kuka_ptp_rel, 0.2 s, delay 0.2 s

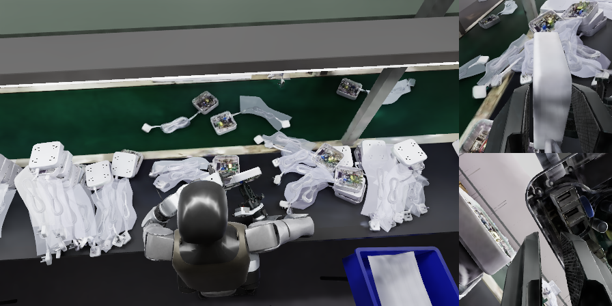R joints -28 -53 84 5 -20 -9 -85, 241 -113 113, 81 41 43, -10 -61 78, 14. L joints -39 24 -26 -52 -30 65 -18, 221 -83 212, 34 -91 -23, -93 -29 -24, 27. Camera -167 -48 1075, 49 -3 -87, -7 -100 -1

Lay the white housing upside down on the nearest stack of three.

R: PTP_REL {A1 3.35, A2 -10.54, A3 -0.85, A4 -8.49, A5 0.51, A6 0.79, A7 4.55}
R: GRIP(13.6)
L: PTP_REL {A1 0.59, A2 5.18, A3 -4.85, A4 6.47, A5 8.41, A6 -15.19, A7 -2.76}
L: GRIP(7.7)
